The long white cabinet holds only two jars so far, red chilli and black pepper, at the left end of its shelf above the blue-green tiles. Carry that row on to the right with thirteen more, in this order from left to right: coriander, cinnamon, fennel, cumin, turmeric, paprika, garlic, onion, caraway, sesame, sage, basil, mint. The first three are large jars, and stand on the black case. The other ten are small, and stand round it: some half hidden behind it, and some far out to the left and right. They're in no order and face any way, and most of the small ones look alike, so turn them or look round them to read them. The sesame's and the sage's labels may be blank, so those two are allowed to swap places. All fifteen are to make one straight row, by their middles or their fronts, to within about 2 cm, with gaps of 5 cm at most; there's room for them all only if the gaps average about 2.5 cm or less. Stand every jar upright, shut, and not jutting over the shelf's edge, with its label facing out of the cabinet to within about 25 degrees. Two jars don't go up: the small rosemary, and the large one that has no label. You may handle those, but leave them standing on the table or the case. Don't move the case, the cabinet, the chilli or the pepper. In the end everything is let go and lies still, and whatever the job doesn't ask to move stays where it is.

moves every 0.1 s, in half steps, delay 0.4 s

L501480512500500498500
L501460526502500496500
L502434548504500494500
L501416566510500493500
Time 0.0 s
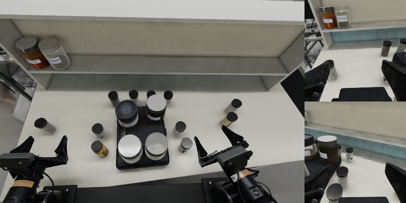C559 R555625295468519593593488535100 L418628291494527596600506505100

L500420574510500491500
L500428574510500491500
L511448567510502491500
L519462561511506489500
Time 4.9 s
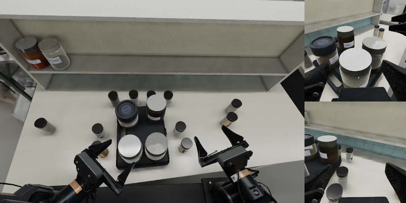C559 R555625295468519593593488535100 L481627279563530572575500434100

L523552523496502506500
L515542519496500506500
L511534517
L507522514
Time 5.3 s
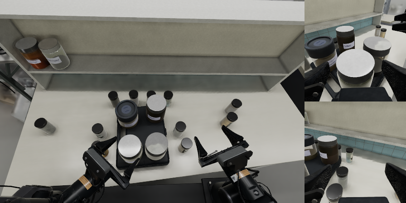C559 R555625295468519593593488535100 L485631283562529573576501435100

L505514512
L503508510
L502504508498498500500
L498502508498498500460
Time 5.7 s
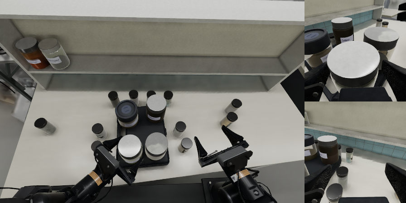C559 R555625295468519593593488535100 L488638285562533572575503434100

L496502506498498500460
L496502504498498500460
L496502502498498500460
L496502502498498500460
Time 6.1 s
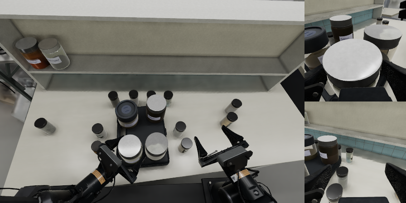C559 R555625295468519593593488535100 L489640286562533571575503434100

L498504502498500500460
L498486502
L498468502500500498490
L498446502
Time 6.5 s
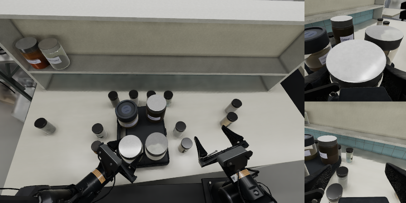C559 R555625295468519593593488535100 L489640287561533572575502434078

L500422504
L504430508506498494490
L504448508508498494490
L502468508508498494490
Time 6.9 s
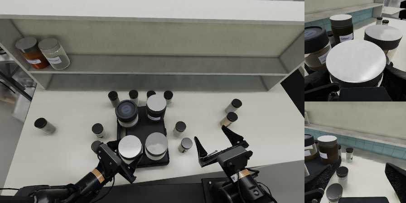C559 R555625295468519593593488535100 L489640286562536570575502433078

L502474506506498494490
L504472506506498492490
L504472506506498492490
L504474506506498492490
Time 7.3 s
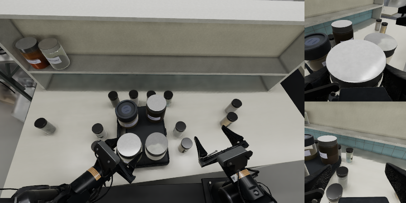C559 R555625295468519593593488535100 L489634286561537570575502433078

L502480506506498494490
L500486506504498496490
L500492504
hold
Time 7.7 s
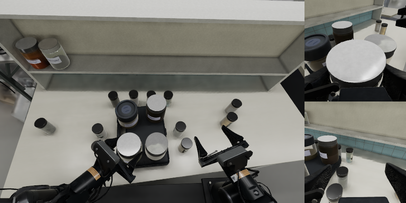C559 R555625295468519593593488535100 L489633286562536570575501434078

hold
hold
hold
L483480511
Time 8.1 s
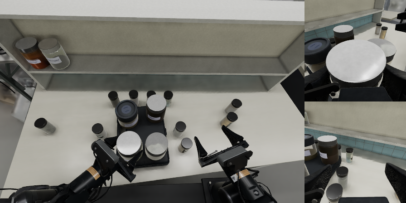C559 R555625295468519593593488535100 L489631287562533571575501434078

L467460522
L452442532
L444438531500504502490
L445440527498506504490
L449442525498506504490
L467446528498508508490
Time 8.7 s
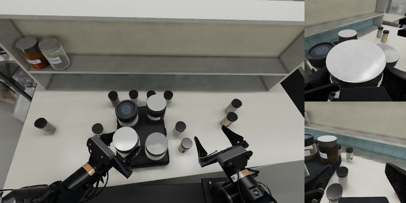C559 R555625295468519593593488535100 L485625290561531573576500435078

L480450533498506508490
L498462544494506510490
L507472552492506510490
L519486561488508509490
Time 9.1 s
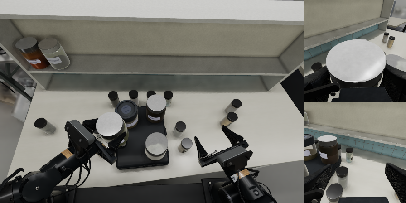C559 R555625295468519593593488535100 L475614298560530574578501437078

L525498567488508509490
L529504570488510505490
L531504570490512501490
L533502570490514499490
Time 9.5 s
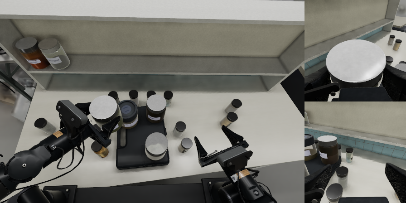C559 R555625295468519593593488535100 L472605307557532576579505438078

L535500568492514496490
L537502568494516494490
L539504566496518494490
L541508566496520492490
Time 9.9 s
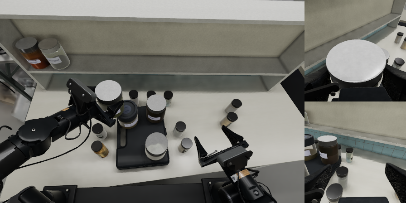C559 R555625295468519593593488535100 L473605321555538574578508438078

L541508564497520490490
L541512562497520490490
L541514562499520488490
L541512562499520486490
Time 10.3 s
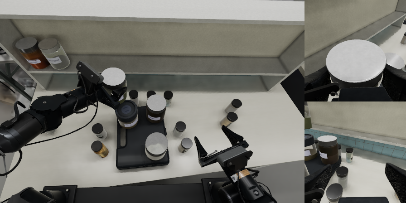C559 R555625295468519593593488535100 L474606335555540573577509437078

L541510562499518484490
L539502564499516482490
L537496564499514480490
L533492566499512480490
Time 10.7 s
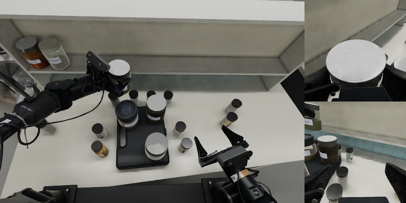C559 R555625295468519593593488535100 L477611348558541570574509434078

L529490566499510482490
L527490565499510484490
L525492563499512486490
L526492535499514486490
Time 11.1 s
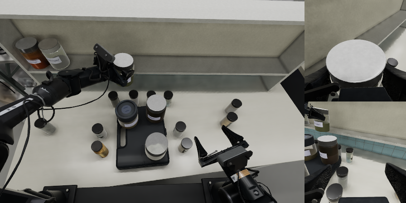C559 R555625295468519593593488535100 L478614360560540569573507432078

L525494529499514488490
L527496525497514488490
L527494527497512486490
L523492515497512488490
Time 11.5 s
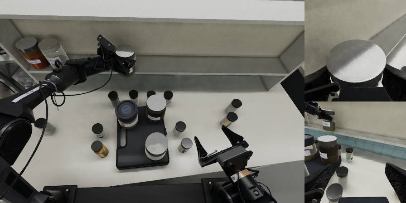C559 R555625295468519593593488535100 L479615374560538570574506433078

L524496509497512488490
L524498505497512488490
L524500503497512488490
L522502501497512490490
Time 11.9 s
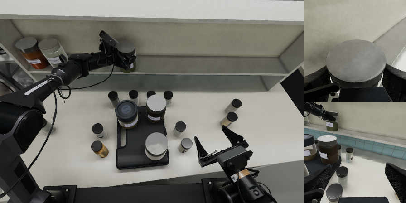C559 R555625295468519593593488535100 L479617383561537570574506433078

L522506499497512490490
L520508499497512490490
L520510499494512492490
L520512497495510490490
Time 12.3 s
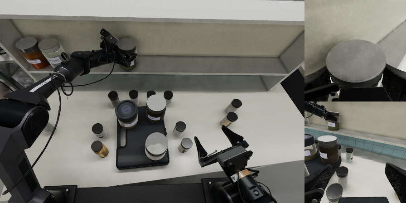C559 R555625295468519593593488535100 L479617386561536571574506433078

L520512493494510492490
L519512489494510492490
L519512487494512492490
L519512487494512494490
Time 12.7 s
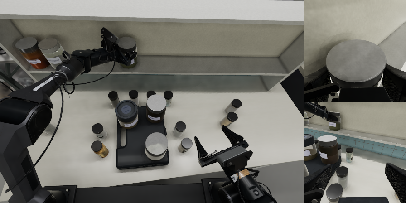C559 R555625295468519593593488535100 L480617389562534571574506433078

L519510487494510494490
L519512485494510494490
L519510485494510494490
L517510487494508494490
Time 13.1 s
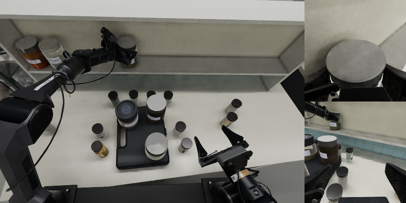C559 R555625295468519593593488535100 L480617389562534571574505433078

L515508489496506496490
L512508493
L508508494
L506508496
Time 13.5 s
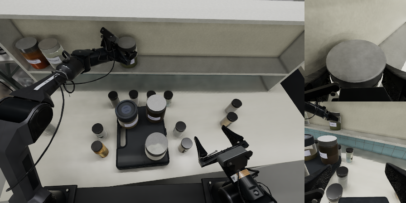C559 R555625295468519593593488535100 L480617389564533569573503431078

L504506496
L504506496
L504506496
L504506498
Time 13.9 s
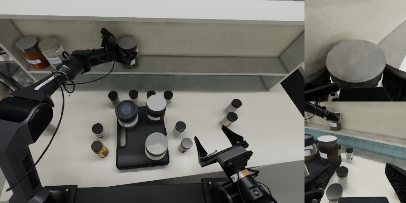C559 R555625295468519593593488535100 L481617389565533568571502430078

L504506498
L504506498
L502506498
L502504498
L502504498
L502504498
L502504498
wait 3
L498504500498500500519
L498502500498500500519
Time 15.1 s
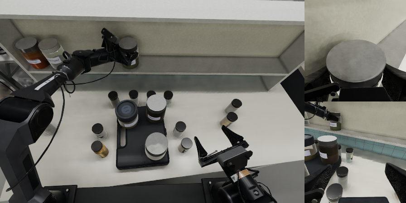C559 R555625295468519593593488535100 L481617388566533568571502430078

L498502500498500500516
L490490507506498504500
L486484509508498504500
L488486509508498504500
L488486509506498502500
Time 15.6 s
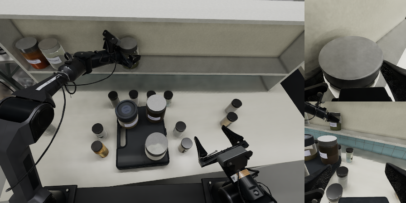C559 R555625295468519593593488535100 L483619387567534566571498429095

L476482493506498502500
L461482476
L448484457
L445482447500500500500
L445482441
